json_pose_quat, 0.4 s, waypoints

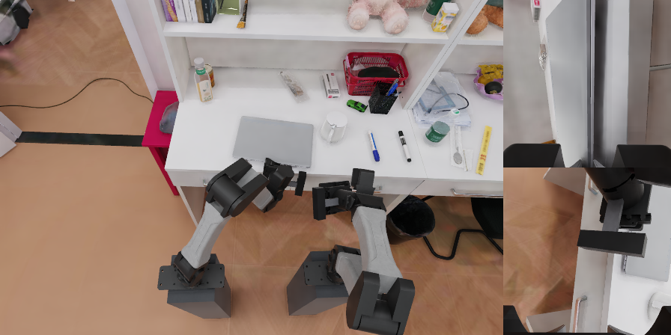R 240 -242 84, 53 33 -78, 82 3 57, 46. L 413 -32 18, 90 -18 -41, -40 9 -91, 11. Camera -170 47 959, 51 -2 -86, -3 -100 0
{"right": {"position": [0.240, -0.242, 0.084], "rotation": [0.098, 0.618, 0.713, 0.317], "gripper": 0.046}, "left": {"position": [0.413, -0.032, 0.018], "rotation": [0.348, -0.528, 0.652, -0.418], "gripper": 0.011}}

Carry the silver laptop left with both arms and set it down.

{"right": {"rotation": [0.102, 0.618, 0.712, 0.317]}, "left": {"position": [0.409, -0.026, 0.042], "rotation": [0.381, -0.507, 0.626, -0.453], "gripper": 0.000}}
